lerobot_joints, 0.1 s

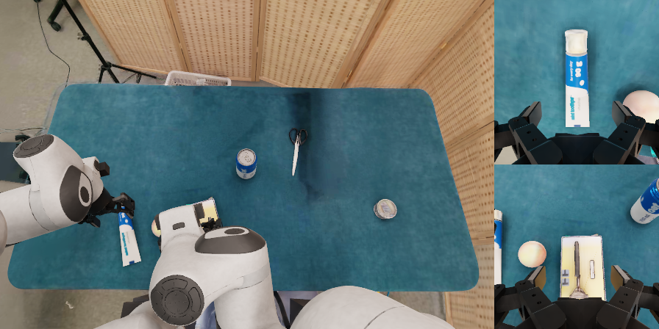R joints 54 -7 3 -154 -50 160 39, 258 142 178, 41 14 -90, 32 -95 0, 79. L joints 25 -4 0 -161 2 141 -41, 277 383 86, -24 -9 -97, 33 -94 0, 85. Camera 166 14 863, 36 1 -93, 6 -100 1
{"right_j1.pos": 53.9, "right_j2.pos": -7.5, "right_j3.pos": 3.2, "right_j4.pos": -153.8, "right_j5.pos": -50.4, "right_j6.pos": 160.2, "right_j7.pos": 39.4, "right_grip.pos": 92, "left_j1.pos": 25.5, "left_j2.pos": -4.5, "left_j3.pos": -0.4, "left_j4.pos": -160.8, "left_j5.pos": 2.2, "left_j6.pos": 141.3, "left_j7.pos": -41.4, "left_grip.pos": 100}

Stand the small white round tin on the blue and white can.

{"right_j1.pos": 49.9, "right_j2.pos": -6.7, "right_j3.pos": 2.6, "right_j4.pos": -153.9, "right_j5.pos": -47.9, "right_j6.pos": 160.5, "right_j7.pos": 42.7, "right_grip.pos": 92, "left_j1.pos": 25.5, "left_j2.pos": -4.5, "left_j3.pos": -0.4, "left_j4.pos": -160.8, "left_j5.pos": 2.2, "left_j6.pos": 141.3, "left_j7.pos": -41.4, "left_grip.pos": 100}
